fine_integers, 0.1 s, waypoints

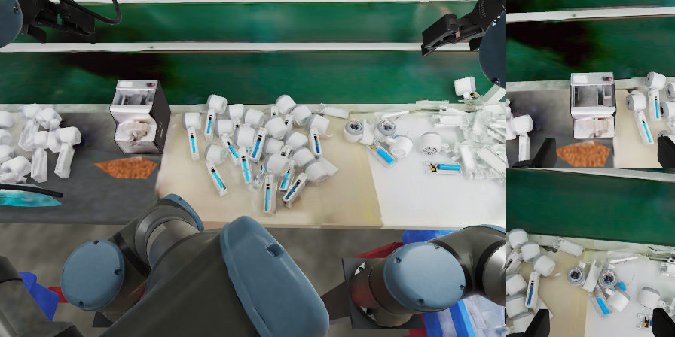R 377 -358 406, 46 0 -89, 9 -99 4, 87. L 376 350 428, 49 -1 -87, -2 -100 0, 88. Camera -99 7 764, 51 1 -86, 1 -100 0
37661,-35770,40616,30257,1542,7450,8731,37603,34998,42801,30309,-251,8000,8760

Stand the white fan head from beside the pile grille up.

39217,-36565,38396,29604,4480,7162,8731,37603,34998,42801,30309,-251,8000,8760
